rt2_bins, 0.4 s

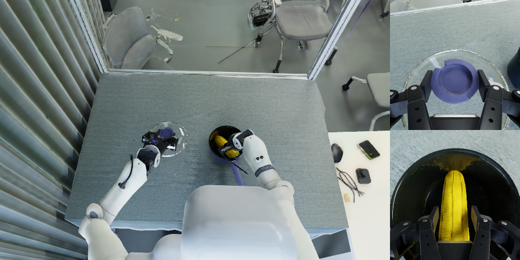R 548 -94 65, 31 22 -92, 58 -81 0, 56. L 536 170 189, 79 -22 -58, -26 -97 1, 62. Camera -16 34 1227, 48 2 -88, 3 -100 0

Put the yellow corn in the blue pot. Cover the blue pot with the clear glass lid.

0 127 128 144 128 127 128 90 128 128 128 128 128 128 196
